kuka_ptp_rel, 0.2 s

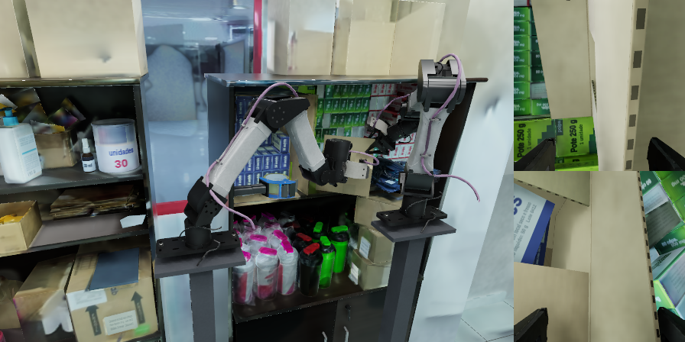R joints -31 74 43 -24 -45 -85, 319 -362 166, 71 40 -58, 70 -49 53, 61. L joints -75 131 70 54 -39 86, 254 -208 129, 81 -57 -10, -7 7 -99, 52. Camera -695 352 460, 91 -25 -33, -26 -97 1

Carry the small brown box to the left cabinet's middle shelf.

R: PTP_REL {A1 0.47, A2 -1.53, A3 -1.91, A4 1.85, A5 1.06, A6 0.47}
R: GRIP(47.7)
L: GRIP(38.6)
